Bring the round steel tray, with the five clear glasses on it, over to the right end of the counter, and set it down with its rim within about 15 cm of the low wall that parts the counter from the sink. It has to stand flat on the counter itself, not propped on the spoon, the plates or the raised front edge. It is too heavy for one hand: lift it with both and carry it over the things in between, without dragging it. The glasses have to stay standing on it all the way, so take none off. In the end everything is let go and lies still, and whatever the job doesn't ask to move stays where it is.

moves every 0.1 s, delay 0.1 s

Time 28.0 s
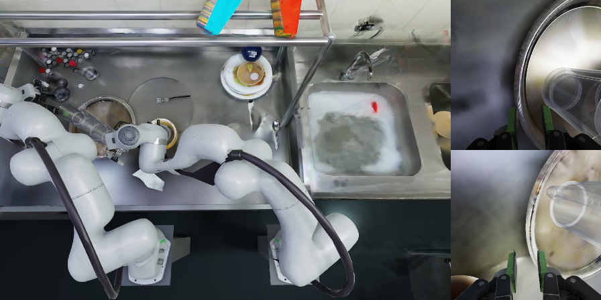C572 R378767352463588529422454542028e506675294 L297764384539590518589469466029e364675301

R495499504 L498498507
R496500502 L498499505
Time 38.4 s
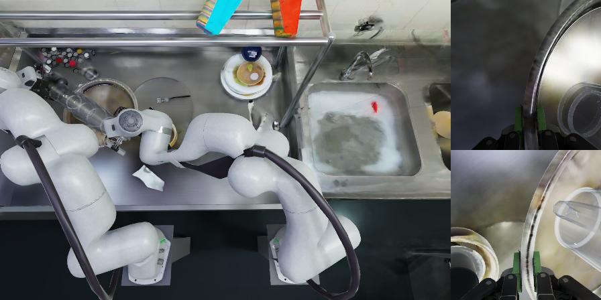C572 R388745356462587530422452540015e517657294 L318741387542589518588465468016e377654298

R547496489 L548495484502498501490
R549495490 L550494484503498501490
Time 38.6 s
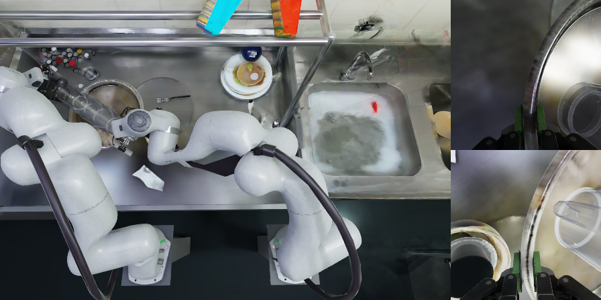C572 R395745356462587530421452539015e521653294 L325742386542589518588464469016e382649297

R551494490501498500490 L551493484503498501490
R548493491 L549492484503498501490
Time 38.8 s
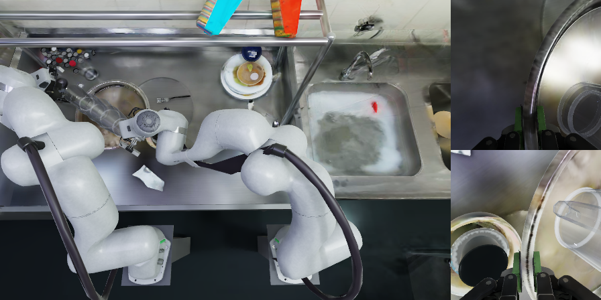C572 R401746355462588529421452539015e526649294 L331742386543589518588464469016e386645296

R550492491 L550491484503497501490
R550491492501497500490 L551490484503497501490
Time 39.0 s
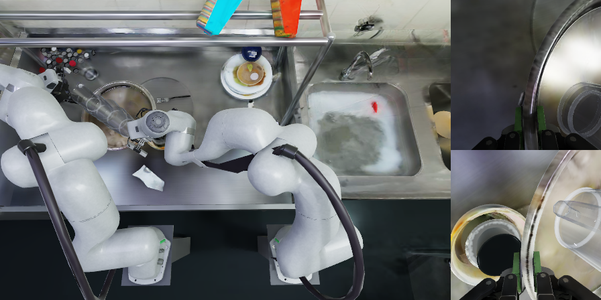C572 R410746354461588529421452539015e531644292 L340743385543589518588464469016e390641293

R548491493501497500490 L548490485503497501490
R549491494501497500490 L549490485503497501490
